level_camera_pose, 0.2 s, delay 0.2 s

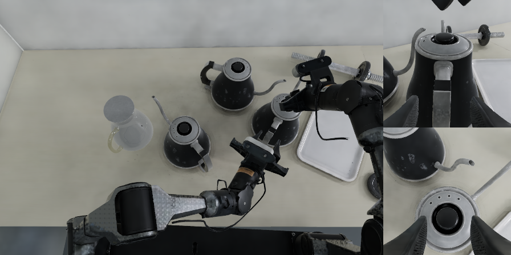R 266 628 358, -16 86 49, 95 1 31, 42. L 195 708 265, 52 27 81, 84 1 -54, 50. Camera 869, -3 92 40, 100 3 0
R567657339484586549595501531042 L549677316552527581584501446050

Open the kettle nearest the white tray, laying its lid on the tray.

R566661341484586549595501531042 L552677321552527581584500446050
